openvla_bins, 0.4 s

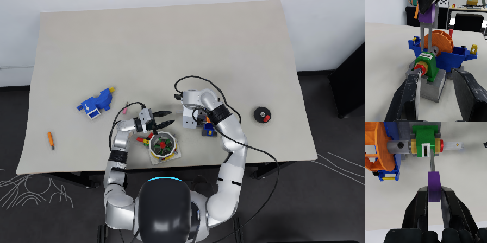R 27 -68 960, 0 -1 100, -100 -6 0, 12. L -46 -16 1001, 95 -25 18, 30 89 -35, 31. Camera 1051, -1 -34 -94

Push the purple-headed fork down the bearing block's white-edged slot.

129 128 130 129 130 127 0 128 128 128 128 128 128 98
